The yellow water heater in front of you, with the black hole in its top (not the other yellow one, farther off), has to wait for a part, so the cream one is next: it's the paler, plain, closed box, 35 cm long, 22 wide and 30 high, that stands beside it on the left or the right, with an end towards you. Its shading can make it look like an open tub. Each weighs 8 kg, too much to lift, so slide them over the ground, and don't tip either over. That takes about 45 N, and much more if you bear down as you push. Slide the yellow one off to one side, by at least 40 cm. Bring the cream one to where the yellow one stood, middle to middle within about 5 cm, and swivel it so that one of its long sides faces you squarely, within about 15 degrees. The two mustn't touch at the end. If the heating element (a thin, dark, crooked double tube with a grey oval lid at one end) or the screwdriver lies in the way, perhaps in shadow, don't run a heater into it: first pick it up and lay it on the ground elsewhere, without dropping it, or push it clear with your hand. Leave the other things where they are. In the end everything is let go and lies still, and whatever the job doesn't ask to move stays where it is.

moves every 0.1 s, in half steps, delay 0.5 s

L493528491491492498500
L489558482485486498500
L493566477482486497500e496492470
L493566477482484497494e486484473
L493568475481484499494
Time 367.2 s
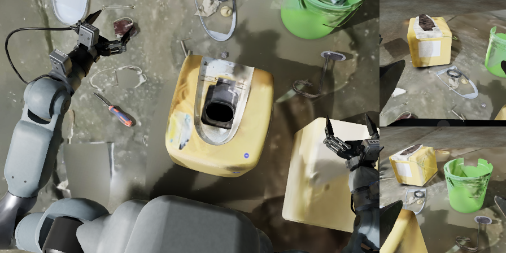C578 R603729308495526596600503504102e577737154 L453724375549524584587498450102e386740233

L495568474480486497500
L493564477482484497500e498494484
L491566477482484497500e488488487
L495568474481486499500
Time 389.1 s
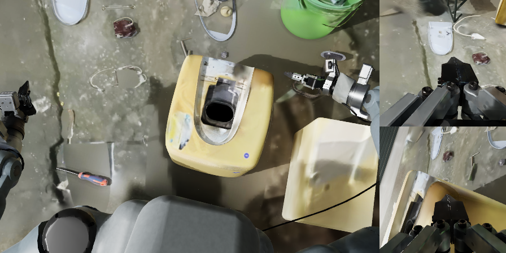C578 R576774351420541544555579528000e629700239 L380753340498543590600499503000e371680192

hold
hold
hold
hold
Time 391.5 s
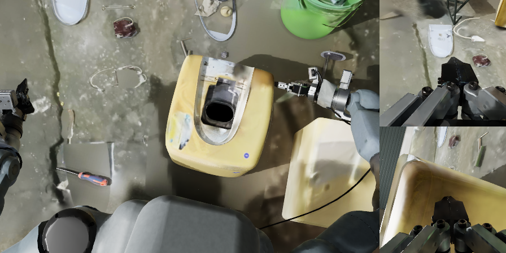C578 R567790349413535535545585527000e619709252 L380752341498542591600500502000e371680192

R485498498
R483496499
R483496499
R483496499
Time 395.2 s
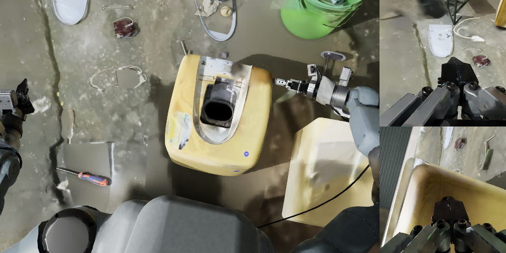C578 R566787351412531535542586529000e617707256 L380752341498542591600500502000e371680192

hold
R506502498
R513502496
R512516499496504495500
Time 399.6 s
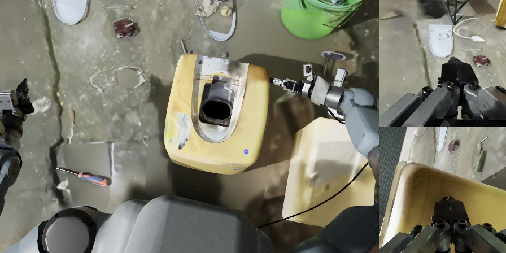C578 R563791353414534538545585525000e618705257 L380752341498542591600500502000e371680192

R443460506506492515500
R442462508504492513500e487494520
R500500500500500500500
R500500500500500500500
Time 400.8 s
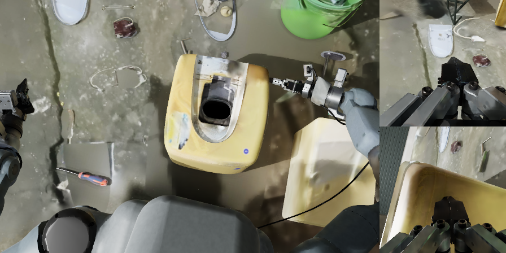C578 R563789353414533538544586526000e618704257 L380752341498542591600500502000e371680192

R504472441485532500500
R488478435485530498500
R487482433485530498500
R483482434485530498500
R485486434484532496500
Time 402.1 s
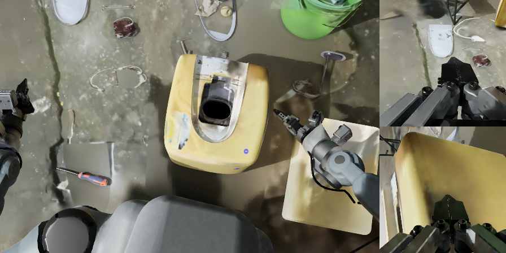C578 R568784323453554570550582471000e636686209 L380752341498542591600500502000e371680192

R481524441513530517500
R478528438511528518500
R480530437511528516500e478580490
R483526442510530514500e471590471
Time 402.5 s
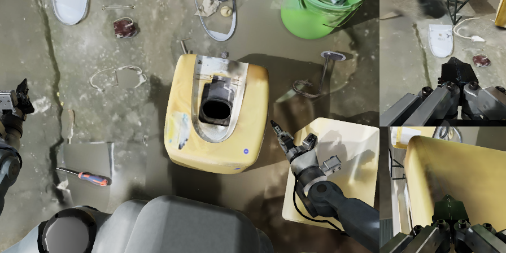C578 R566784314465542584534589470000e636688205 L380752341498542591600500502000e371680192

R486528446510528514500
R489522453510524512500
R493522462507520509500
R496514478502510506500
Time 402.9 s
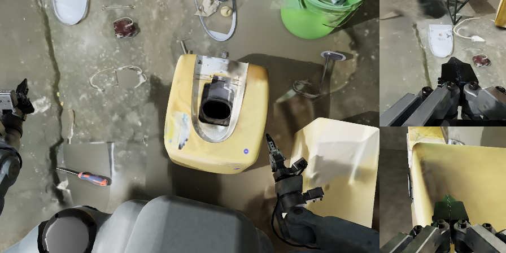C578 R562786303480528594516596475000e633699207 L380752341498542591600500502000e371680192

R490510488499500502500
R489502499
R493504498
R491502498501496502500e489504470
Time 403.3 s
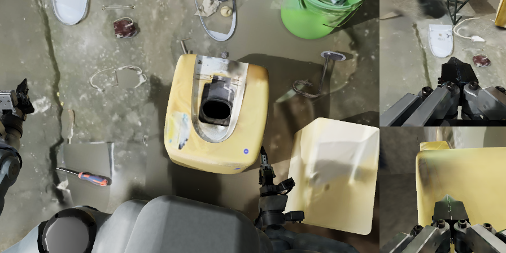C578 R558788294495518598503598482000e627715200 L380752341498542591600500502000e371680192

R485502498e488504464
R482502497499496504500
R476500496499496504500
R476500496499496504500
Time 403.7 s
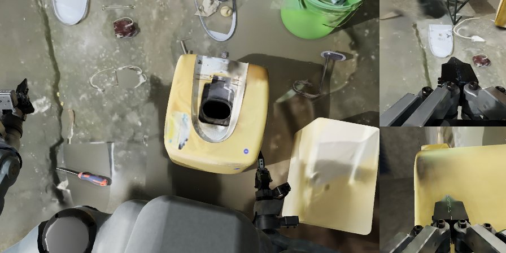C578 R556789292496517598500599483000e624719193 L380752341498542591600500502000e371680192

R478500496e492506488
R478500496499496504500e492506488
R478500496499496504500
R478500496499496504500
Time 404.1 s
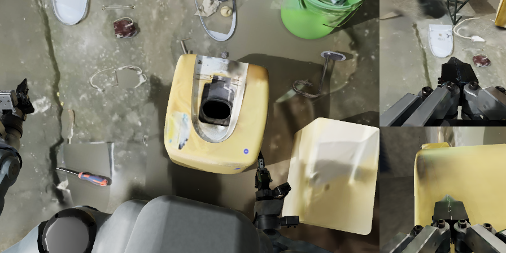C578 R556789292495517598501599483000e623719189 L380752341498542591600500502000e371680192

R478500496499496504500
R478500496499496504500
R478500496499496504500
R478500496499496504500
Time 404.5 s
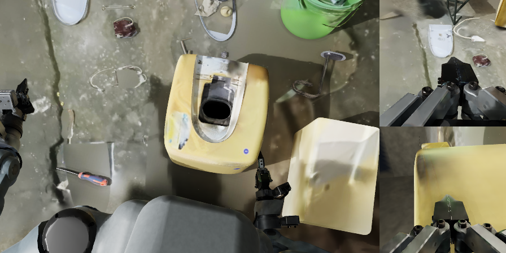C578 R556789292495517598502599483000e622719188 L380752341498542591600500502000e371680192

R478500496499496504500
R478500496499496504500
R478500496499496504500
R478500496499496504500
R475486499502496508500
R473472499505496509500
R469470501507496509500
R465470502509494508500e488508479
R464468504509494508500e485510475
R461466503509494508500
R457464504509492510500
R453464503511492509500
R451464502510492507500e484514482
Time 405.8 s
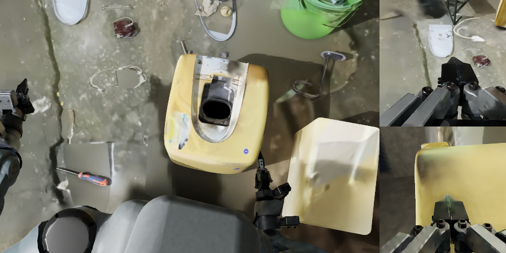C578 R556789292495517598500599483000e622719187 L380752341498542591600500502000e371680192

R450464500510494507500e481516478
R452466501509494508500
R452466499509492508500
R448466498509492508500
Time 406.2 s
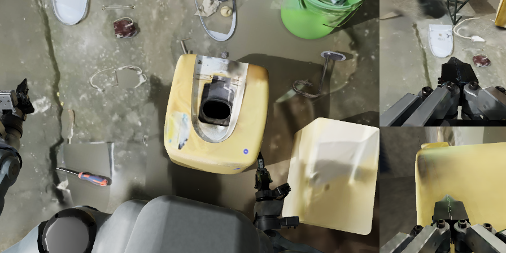C578 R556789292495517598500599483000e621719184 L380752341498542591600500502000e371680192

R445464495509494508500e478516475
R440464494509494508500e472518468
R443466496509494508500
R500500500500500500500
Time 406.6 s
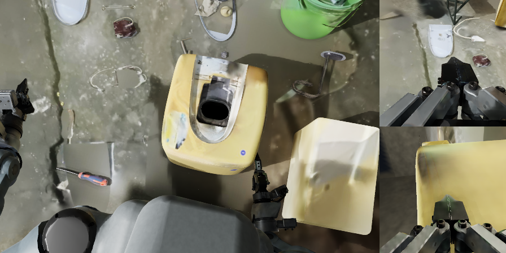C578 R554788290495517598500599483000e619720181 L380752341498542591600500502000e371680192

R500500500500500500500
R504496507
R504500505
R503500503
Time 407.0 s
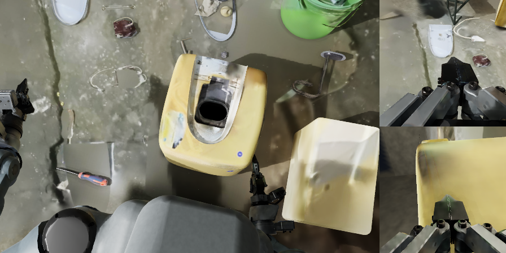C578 R551788289494516599500599484000e618721180 L380752341498542591600500502000e371680192

hold
hold
R509500502
R516500499
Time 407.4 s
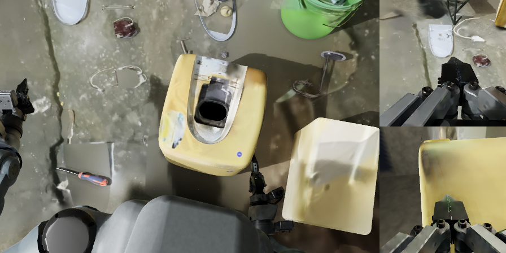C578 R551787289494515599500599485000e618721180 L380752341498542591600500502000e371680192

R515514500498502499500
R508530500495504497500e481512478
R494524502e474520474
R488512501
R482494503501498504500
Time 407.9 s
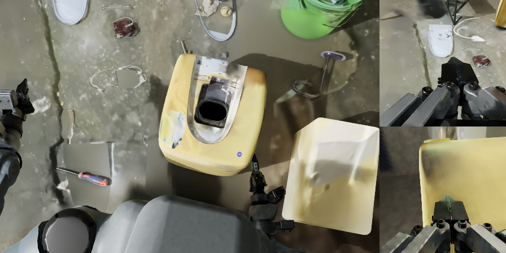C578 R552787289494515599500599485000e618721180 L380752341498542591600500502000e371680192

R474480503506494507500
R470476503506494507500e483506476
R466474504508494506500e477508469
R464472504509494508500
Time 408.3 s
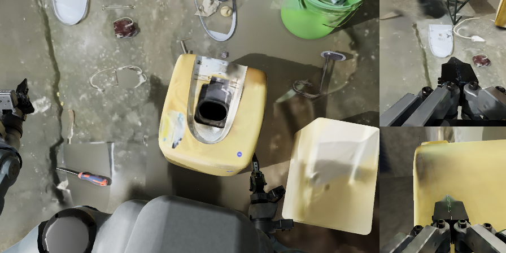C578 R552790290496517598501599483000e616723177 L380752341498542591600500502000e371680192

R462468505509492508500
R457466504509492508500
R456464504509490508500e481508476
R453464503509490508500e475510470
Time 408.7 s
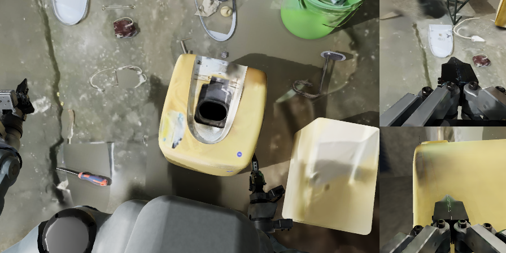C578 R552790290495517599501599483000e615723175 L380752341498542591600500502000e371680192

R452464501509494510500
R453464503510494507500
R452464501510492507500
R451464502510492505500e475512478
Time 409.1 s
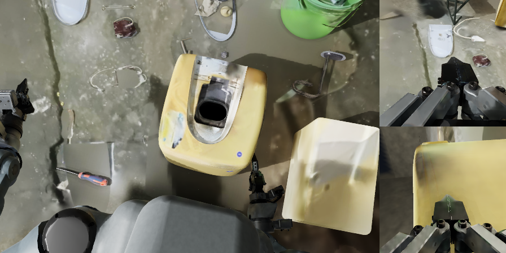C578 R552790290496516599500599484000e613724173 L380752341498542591600500502000e371680192

R450466500507492504500e471512471
R452466499508492506500
R500500500500500500500
R500500500500500500500
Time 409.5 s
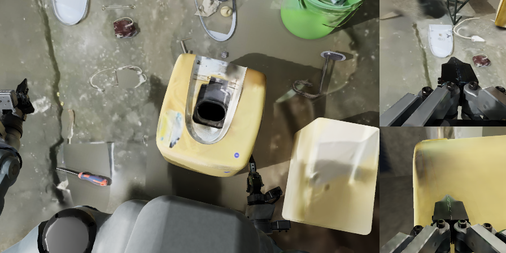C578 R549790289494516598499599484000e610724169 L380752341498542591600500502000e371680192

R504496505
R503498503
R503498503
hold
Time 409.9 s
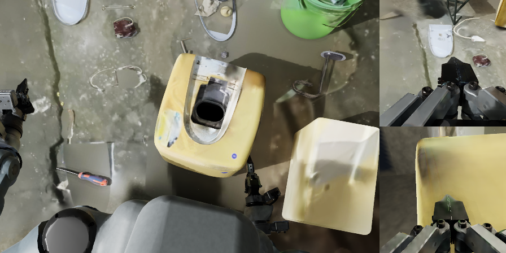C578 R548789288494515599500599485000e609724168 L380752341498542591600500502000e371680192

hold
R501506498498502499500
R502512491495504497500
R484500494500500500500
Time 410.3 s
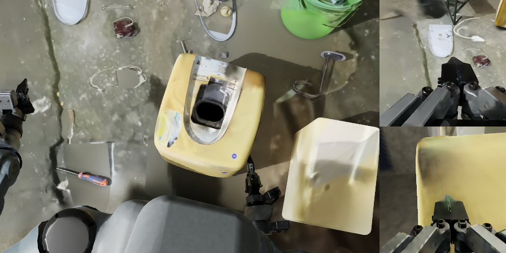C578 R548788289493515599500599485000e609724168 L380752341498542591600500502000e371680192

R465484500505494505500e471510473
R467482501505494505500e468508468
R465478502506494507500
R461476503506492507500
R459474501506492507500
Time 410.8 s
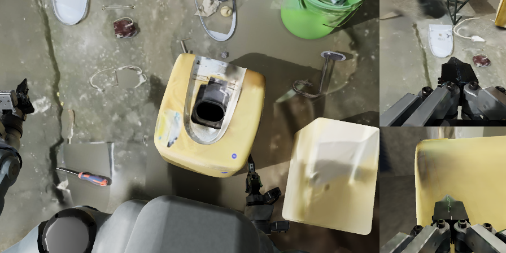C578 R548789289495516599500599484000e609724167 L380752341498542591600500502000e371680192

R457470502507490509500e475506478
R455468503509490508500e472506475
R455468503508492506500
R500500500500500500500
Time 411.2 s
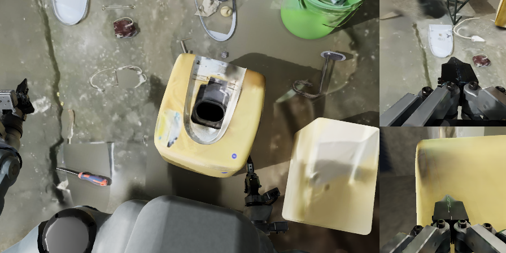C578 R548789288495515599501599485000e605725164 L380752341498542591600500502000e371680192

R500500500500500500500
R503498503
R503500503
hold
